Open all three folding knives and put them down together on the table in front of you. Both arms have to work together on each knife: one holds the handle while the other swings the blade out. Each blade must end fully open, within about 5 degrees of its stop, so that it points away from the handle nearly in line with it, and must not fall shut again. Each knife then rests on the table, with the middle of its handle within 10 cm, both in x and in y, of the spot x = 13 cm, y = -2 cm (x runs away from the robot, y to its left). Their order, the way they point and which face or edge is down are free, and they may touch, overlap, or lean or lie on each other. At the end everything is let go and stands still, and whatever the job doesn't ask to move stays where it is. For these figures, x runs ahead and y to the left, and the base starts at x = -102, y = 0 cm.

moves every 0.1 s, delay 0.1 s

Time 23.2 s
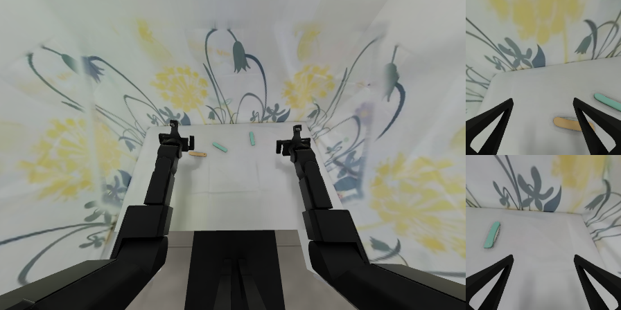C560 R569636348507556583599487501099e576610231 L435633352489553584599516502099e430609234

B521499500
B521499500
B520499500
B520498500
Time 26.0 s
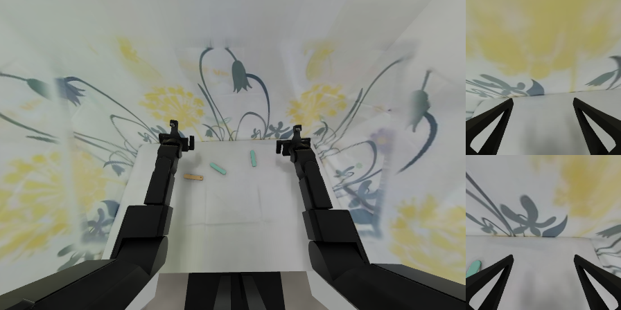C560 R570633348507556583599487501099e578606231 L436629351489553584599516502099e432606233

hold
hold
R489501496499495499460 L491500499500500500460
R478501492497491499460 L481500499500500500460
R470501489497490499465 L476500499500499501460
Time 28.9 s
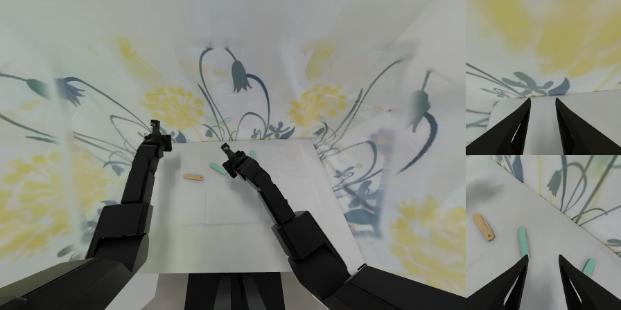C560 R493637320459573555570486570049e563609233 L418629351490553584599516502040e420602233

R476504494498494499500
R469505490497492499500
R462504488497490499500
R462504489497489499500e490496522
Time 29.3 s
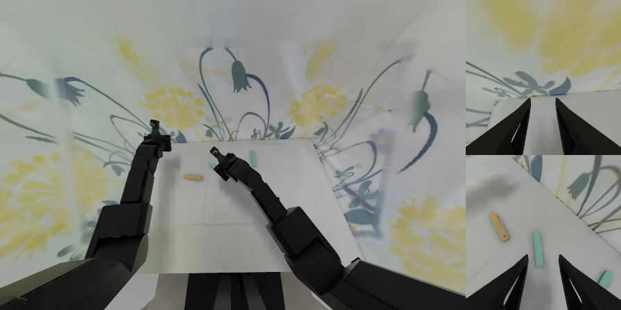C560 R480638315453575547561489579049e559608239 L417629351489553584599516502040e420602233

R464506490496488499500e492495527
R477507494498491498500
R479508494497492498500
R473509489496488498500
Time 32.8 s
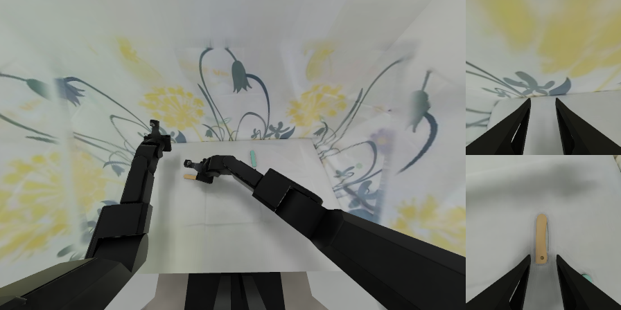C560 R459654308444582506512500599041e553597270 L417629351489553584599516502040e420602233

R500509498
R499507498e499495507
R498506499e499495509
R500506499
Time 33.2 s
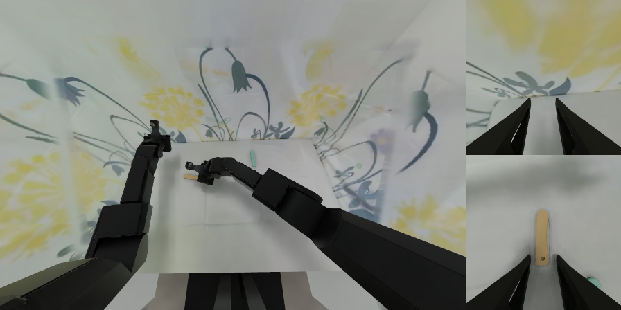C560 R459656307444582506511500599041e553596271 L417629351489553584599516502040e420602233

R501507499
R500507497
R499504497
R498502498
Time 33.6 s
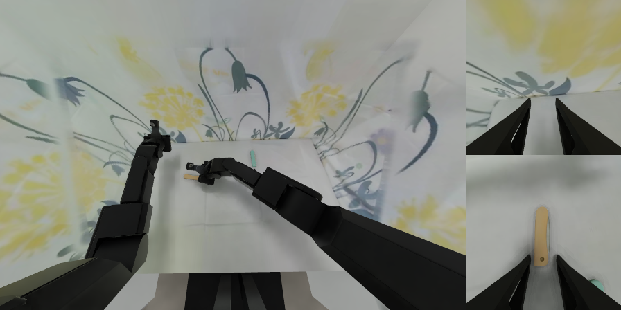C560 R460658307444583506511500599041e553595272 L417629351489553584599516502040e420602233

R498502497
R498501497
R498502497
R498501497
R498501498
R499502498
R499502498
R500502498
R500502498
R500502498
R500502498
R500503498500500499488
R500503497500500499488
R500502497499500499464
R500501499499501500470
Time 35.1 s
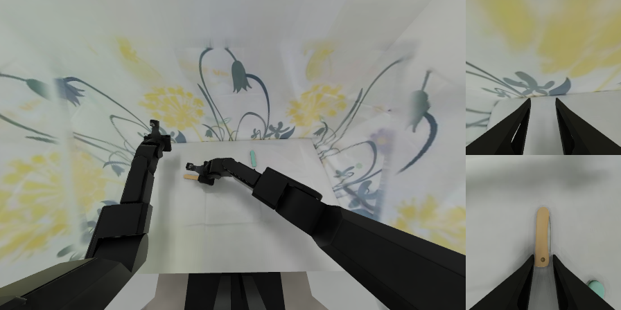C560 R459658307444583505510500600018e553595272 L417629351489553584599516502040e420602233

R500501501500501500482
R500501501500501500482
R501502501500501500482
R501502500
R501502500
R502491500496507502490 L511499496495501495500
R503481500494513504490 L522498491491502491500
R507470497494513508490 L531489490493503491500
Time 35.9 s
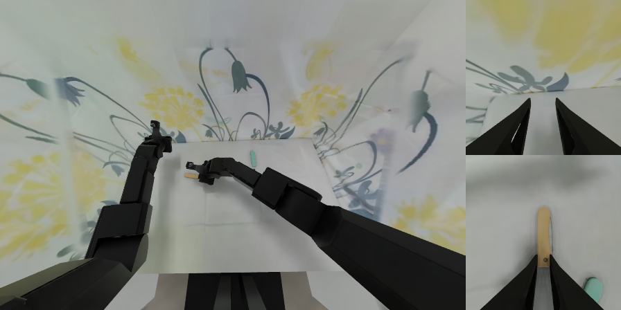C560 R461657308446584508520504598019e555597270 L419632349493561579599510501040e421602233

R510462494494511509490 L539484490495503491500
R512460499496511508490 L543488489495503491500
R517462500498510509490e526507481 L544492486495503490500
R522467496497510509490e529507478 L543492486494503490500
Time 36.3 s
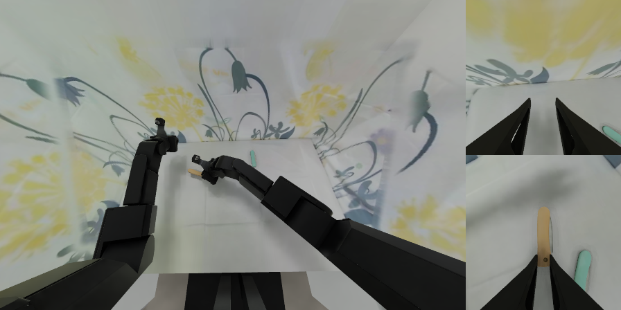C560 R467646307440579509534515593019e562601261 L432629344503570571600498497040e425604232

R531472496497510507490 L544491485494503491500
R517480497498506506490 L531491493498503494500
R516481497499506506490 L533492492498503494500
R522480497496509506490 L536494487494503492500
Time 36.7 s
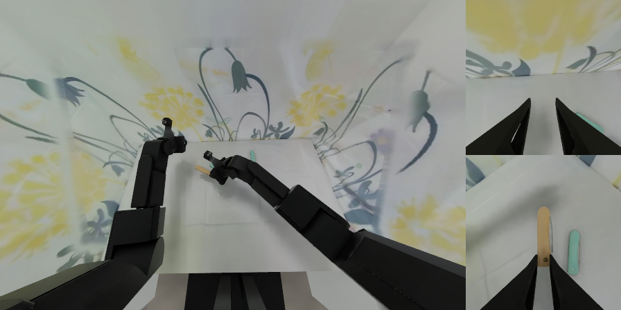C560 R476641306437577512544521587019e572603253 L441628340510576565599489497040e431606231

R531480494496511507490 L548492485494504490500
R532486495496511506490 L548492485494504491500
R527485496496511506490 L546492485494503490500
R524484498497511507490 L545492485494503490500
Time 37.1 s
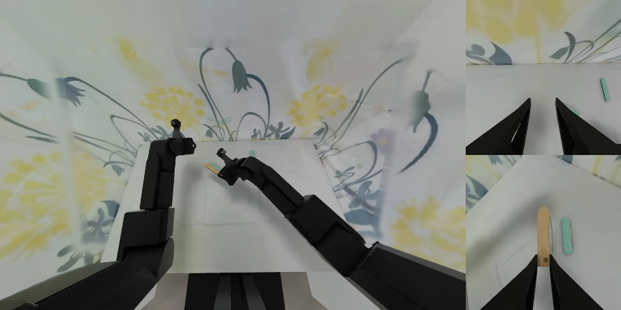C560 R488638304435574516555531577019e578604245 L456627334522581555597476496040e438607231

R514486498499506505490 L532493491497503494500
R515491497498507504490 L532493491497503494500
R516489499497510506490 L536494487493502491500e507501501
R519490496496510506490 L544492487494503489500e508501502
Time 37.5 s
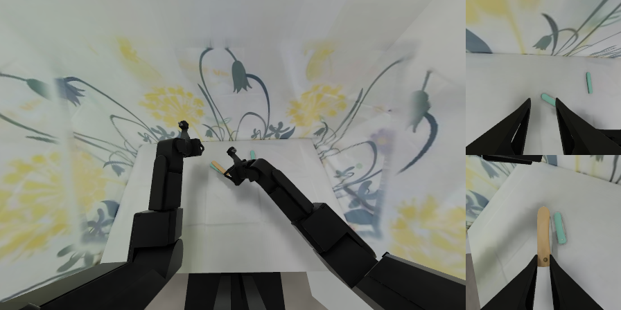C560 R494636304433572520562539568019e581604238 L467626329532583546594465499040e443608231

R521491496495512506490 L543493486493505491500
R521489499495515507490 L543493486491504488500
R514489498497510506490 L536492492495503491500e501499507
R512490497497510506490 L531494493494503491500e493498510
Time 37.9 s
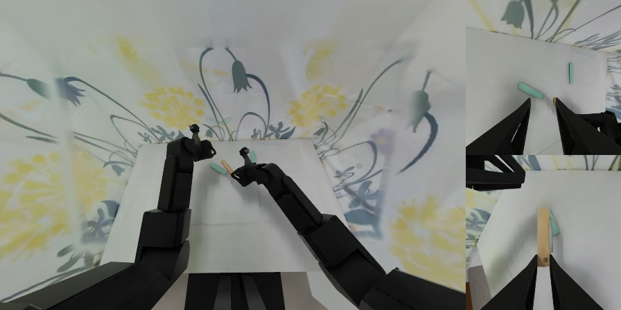C560 R502636302433570525570548553019e583605228 L482626324546582534587451502040e446609233

R514489499495514508490 L526496492492506491500
R514490497494516509490 L527495496490504488500
R510491497494515508490 L527498496489503488500e498497516
R502488499498509507490 L521499498493502492500e490497513
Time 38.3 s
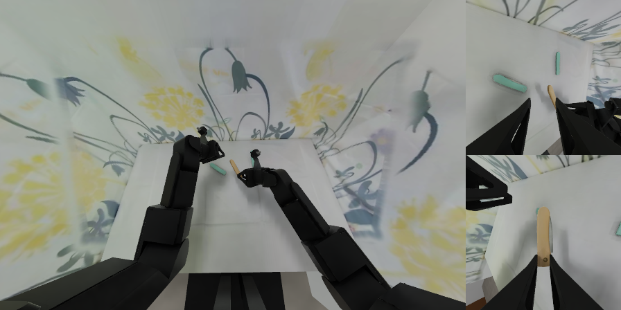C560 R509636302434568532575558532019e582605221 L491625320561577520577437506040e445608236

R502487501499507506490 L512503498494504496500
R505489501498509505490 L511503497491503492500
R503489499499507505490e489502485 L512502499492502493500e490496513
R499490498501503504490 L512501501493501493500e486495514
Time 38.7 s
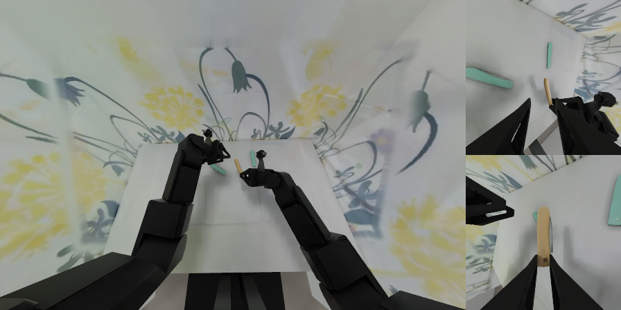C560 R511635302434566536575562522019e580606217 L496626318570571510570430511040e443607240

R499490501502502503490 L507502500494504496500
R499490501 L507504500493503494500
R499491500 L508503499495502495500e489495510
R499491500 L507503500495501496500e485494512
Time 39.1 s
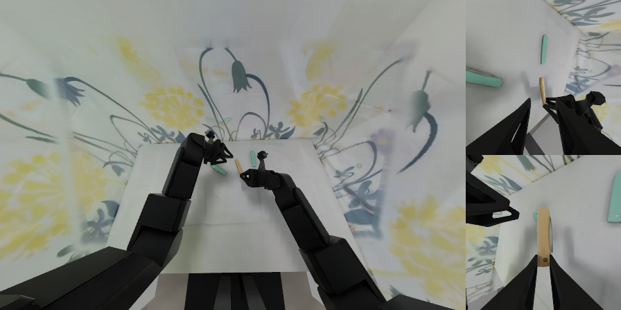C560 R511635302434566536575563521019e578606215 L499626318576564502563424516040e439606243

R499491500 L504504499495503498500
R498493500 L506503501495502496500
R498496500 L507502500497501497500e493496508
R499498500 L505500501e493497507
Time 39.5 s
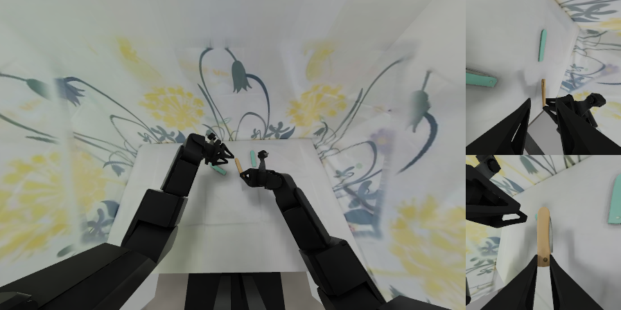C560 R510633302433564538574564522019e578606214 L500627317580560497559422520040e436605246

L500500500501502503500
hold
L503498501
L503497501
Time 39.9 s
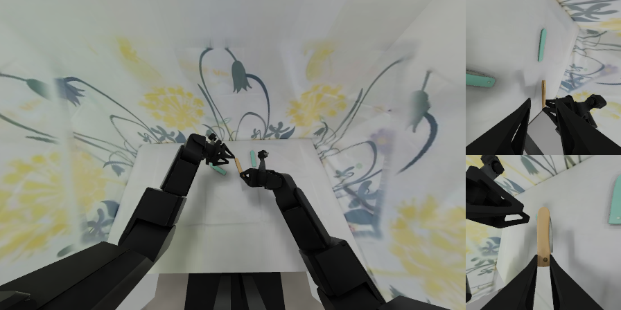C560 R510633302433564538574564522019e578606214 L500628318578562496562424519040e435604247

L502498500
hold
hold
hold
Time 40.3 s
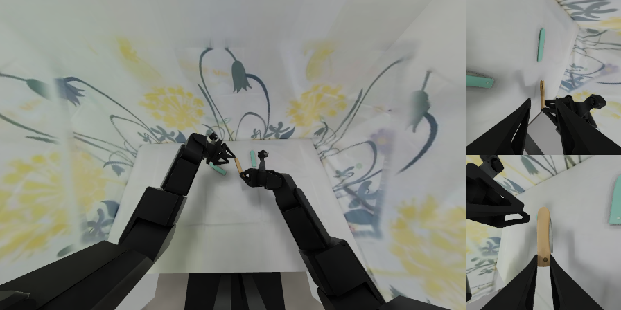C560 R510633302433564538574564522019e578606214 L500628318578562496562424519040e435604247

hold
L505505501
L509509502501499499500
L507509501
L510509498e490495507
L510509498e487494509
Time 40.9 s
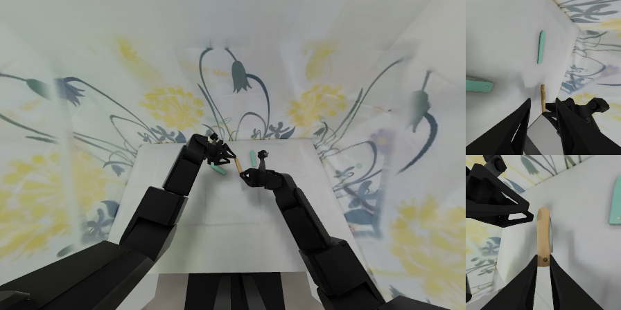C560 R510633302433564538574564522019e578606214 L505628318581559499558421519040e435604248

L501513499499501504500
L499510502
L504508501
L505508500e495497505
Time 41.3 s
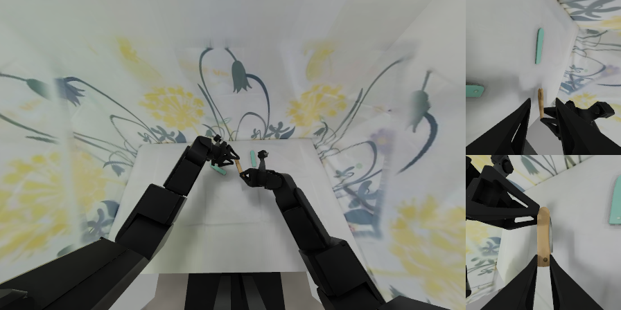C560 R510633302433564538574564522019e578606214 L505632318579561498561423519040e433603250

L507508500e495496506
L501506500
L495506502
L496504501
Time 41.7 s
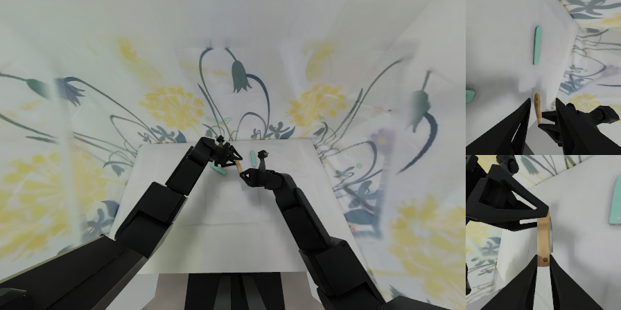C560 R510633302433564538574564522019e578606214 L508633318579561497560422518040e432602251

L496504501
L497503501
L498502500
hold
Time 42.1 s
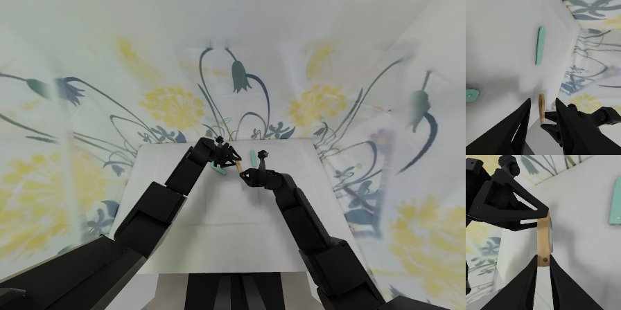C560 R510633302433564538574564522019e578606214 L507634318579561497561423519040e432602251

hold
hold
L499500500501499500477
L499501500501499501477
L499501498501500501471
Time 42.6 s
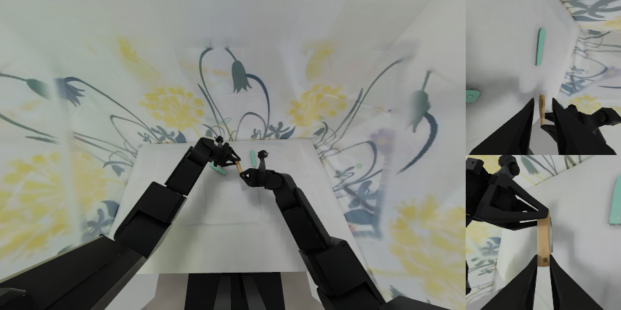C560 R510633302433564538574564522019e578606214 L507634318579562498561423519015e432602251

L500500498501500500484
L500500499500500500493
L500499500500500500493
L500499500500500500493
R500500500500500500528
R500500500500500500528
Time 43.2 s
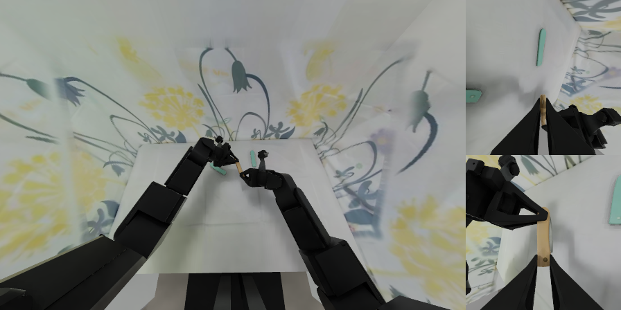C560 R510633302433564538574564522022e578606214 L507634319578562498561423519008e432602251

R500500500500500500523
R501500500500500500505
hold
hold
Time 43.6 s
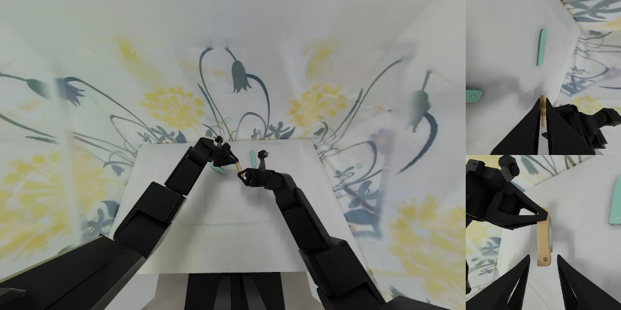C560 R510633302433564538574564522044e578606214 L506634319578562498561423519008e432602251

hold
R502498500498498504507
R503496501496496509507
R509499506495495511505
R514502509494494512500 Le493497504
R514502510494494511500 L500500497501501495493e490498498
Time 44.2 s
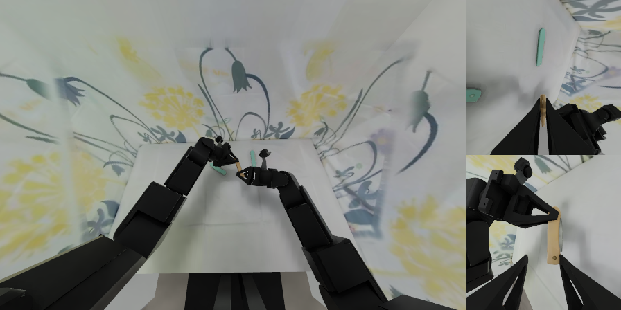C560 R510628301418550528556579523051e580606216 L507634318579561499560423520008e431602251

R512501509493493511500 L497500494503503491493
R512503509492493511500 L496501493502501485493
R513506510491493510500 L493506489500501483493
R511509510490494510500 L492509487499502483493
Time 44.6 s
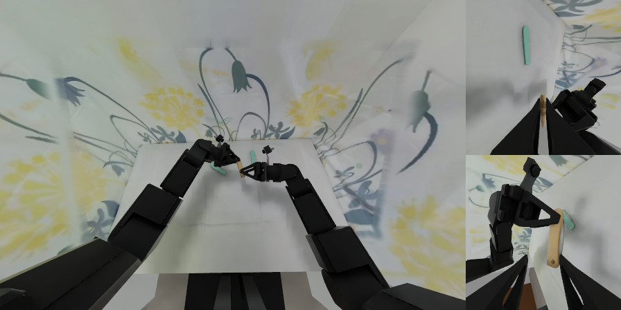C560 R511625302407533513535591520051e583605222 L508630316589545497545411508008e429602248

R510509510490494510500 L493508490500501483493
R508510507489494510500 L492507493500501484493e495500494
R506511506489495510500e512494526 L493508491499501484493e495499497
R504510505493497505500e516493521 L492512494498500492493
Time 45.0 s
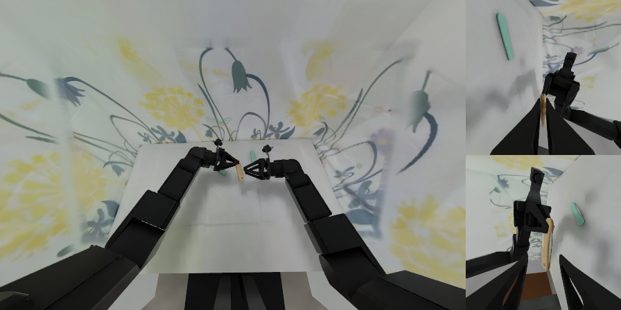C560 R512624304401513501513599510051e584604229 L506627313598520494520402501008e428603245

R504516500494495501500 L495513494497500493493
R501510499493496507500 L497506491499502489493
R499511500493497506500e506495517 L498508494498500490493e497498504
R495510500494497504500e508494518 L500508496497499491493e497497507
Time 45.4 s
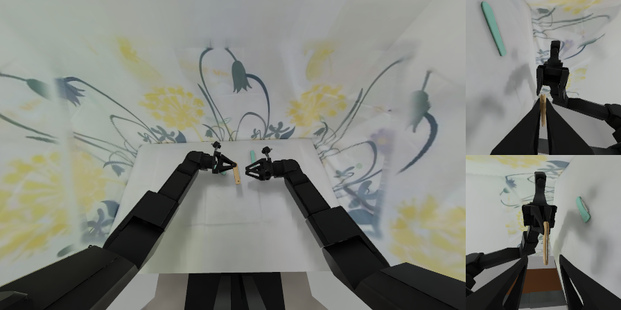C560 R512626303400503496503600503051e587603234 L505627311600506493505400499008e427602245

R498512496495495502500 L500509493498502495493
R504510500496498501500 L495506501498500496493
R503509501497500499500e507496509 L497503504
R502505502e508495509 L499502506e496497507
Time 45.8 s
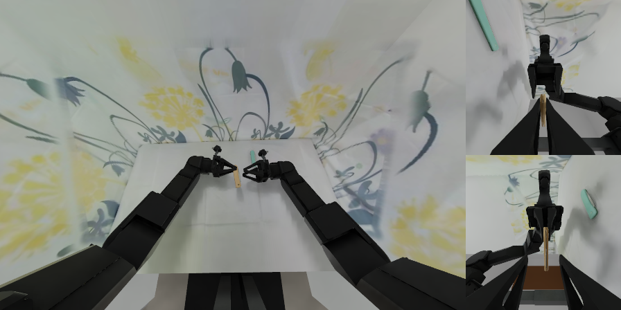C560 R510627302400498493498600499051e588602237 L505630307599501489501400499008e427602246

R504506501500498497500 L500500505e496497506
R505504504 L498503503
R504504504 L497503504
R504503503 L497502504
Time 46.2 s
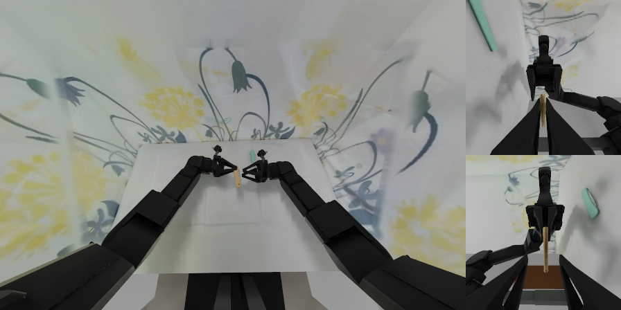C560 R511628302400500492500600499051e589602238 L505630307599500489500400500008e427602247

R503503500 L498501503
R501502500 L499500502
hold
hold
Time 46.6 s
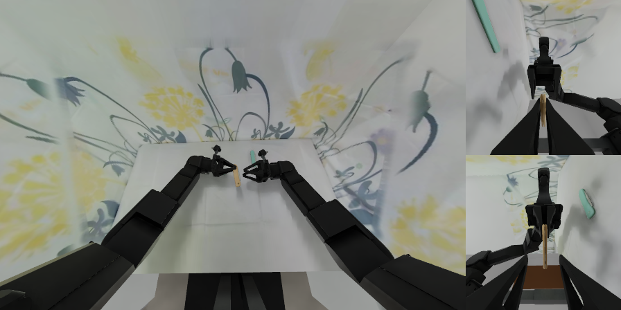C560 R512629302400501492501600499051e589601239 L505630308600500490500400500008e426602247

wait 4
R496501499
R493501498
R493500499
R492501498e504496508
R489501498e504496510
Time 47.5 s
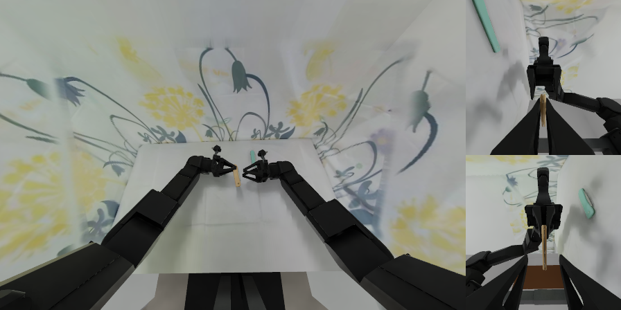C560 R509629302400500493500600499051e589601240 L505630308599500490500400501008e426602247

R492502496
R496502499
R497500499
R497500499
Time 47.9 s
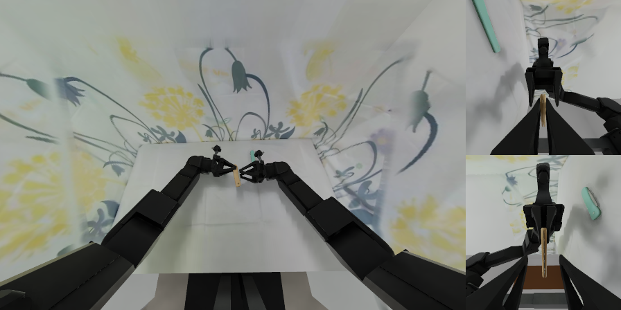C560 R507629302400501492501600499051e590601242 L505630308599500490500400501008e426602247

R498500499e502498505
R498500499e502498505
R500500499
hold
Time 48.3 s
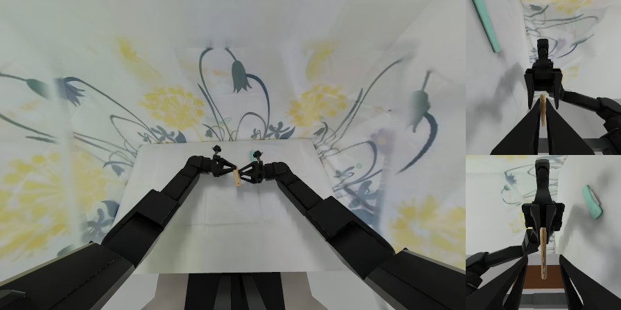C560 R506630301400501491501600499051e590600243 L505630308599500490500400501008e426602247

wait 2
R503500501
R505500502
R504500502
R503500503
R501500502
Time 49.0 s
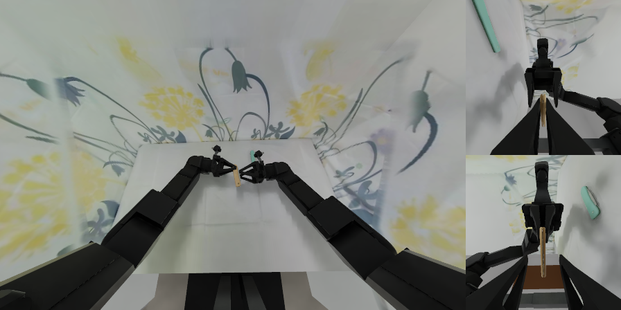C560 R507630301400501491501600499051e591600243 L505630308599500490500400501008e426602247

R501500502
R501500502
R501500502
R501499502
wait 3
R500500500499500500460
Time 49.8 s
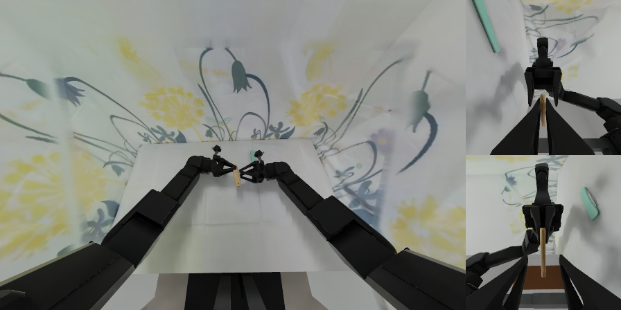C560 R507630302400501492501600499051e591600243 L505630308599500490500400501008e426602247

R500500500499500500460
R500500500500499500471
R500500500500499500491
hold
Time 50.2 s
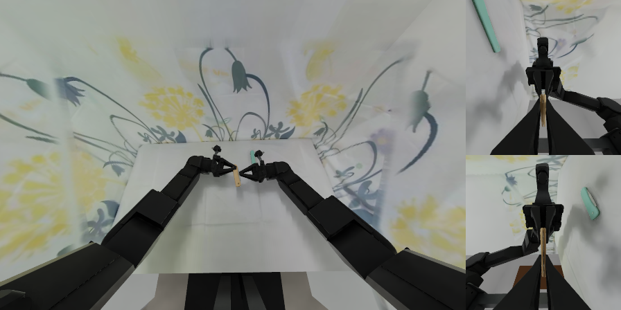C560 R508629302400501492501600499006e591600243 L505630308599500490500400501008e426602247

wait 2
R495501498
R491500498
R491499498
R493498498 Le495497504
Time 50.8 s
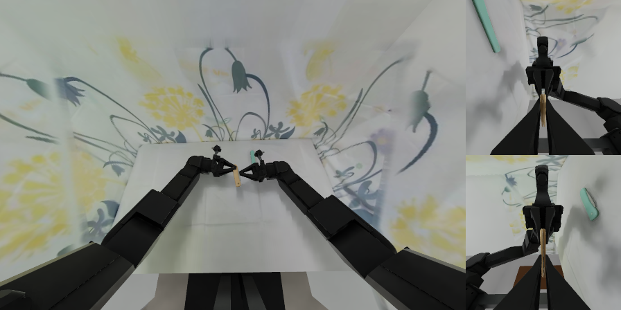C560 R508630302400501492501600498006e591600243 L505630308599500490500400501008e426601247

R493498497 Le495497504
R493498498
R493498498500499501494
R494498498500499501494 L501499501
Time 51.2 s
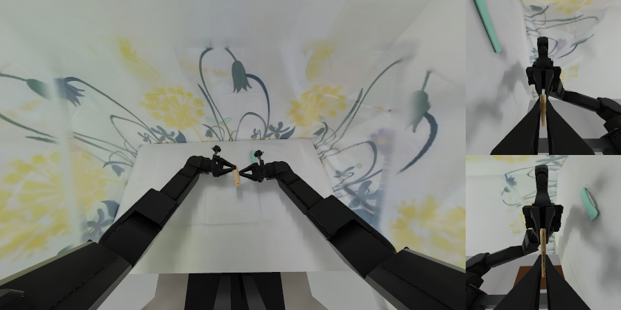C560 R507630302400501492501600498001e590600243 L504630308600500490500400500008e425601248

R497498499
R497498499
R497499499
R502499501500505501500 L498499502500495500493
R507499504500510500500 L495499504500490500493
R511499502500514500500 L491498501501485499493
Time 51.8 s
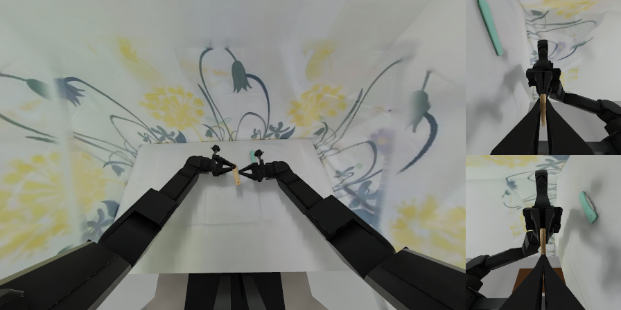C560 R507630305400501499501600498000e591600241 L503630311600501497501400500008e424601245

R513499499501517500500 L491498498501483499493
R513499497501518500500 L490498496500482499493
R513497498501518500500 L489495498501482499493
R513495498501517500500 L489493498502482499493
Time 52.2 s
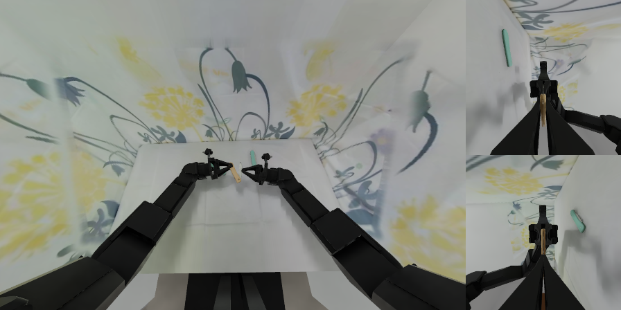C560 R511631307404502527501600498000e591602230 L499631312597500524500400501008e423603235

R512495498501518500500 L489493498502482500493
R511496497501518500500 L489494499501481500493
R511496497501518501500 L489495499501481499493
R511496496500518500500 L490494499501480499493
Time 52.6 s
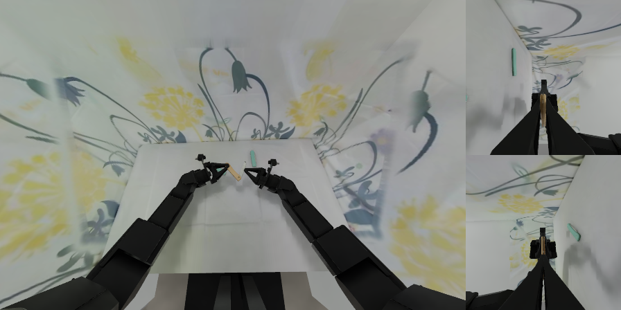C560 R514631307414503552501600497000e589603219 L496631312587501548501400501008e424604223

R510496495500518500500 L489494500501480499493
R508495493501518500500 L489493499501480499493
R506496493501518501500 L490494500501480499493
R504496492501517501500 L490493499501480499493
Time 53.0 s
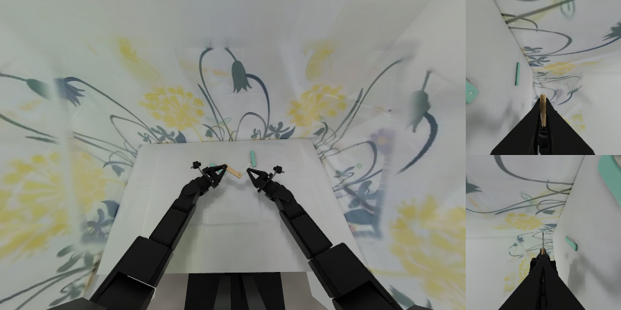C560 R517631308433503574501600497000e582604208 L493631312571501570501400501008e430605211

R503496492501517500500 L491494499501479499493
R501496491501517500500 L492494499501479499493
R500497491500517501500 L493495498501480499493
R497497491500516501500 L494495498501480499493
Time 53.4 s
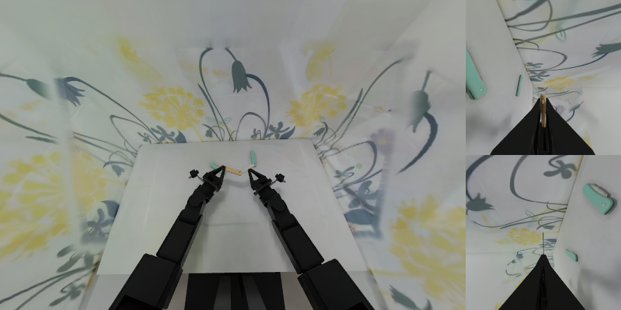C560 R519631307456503590502600497000e572605199 L491631310549501587501400501008e440605202

R495496491500516501500 L495494498500481499493
R495497491500512501500 L498495497500485498493
R495497492501509501500 L499495498501489499493
R497499494500504500500 L501496498500495499493e503499497
